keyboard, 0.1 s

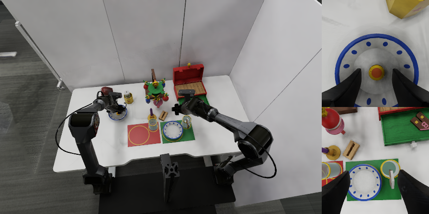R 108 782 494, -11 88 47, 99 8 7, 70. L -293 939 584, 5 97 25, 99 -1 -16, 45. Camera 975, -1 84 55, 100 1 0

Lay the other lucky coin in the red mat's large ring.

L> a1 f2
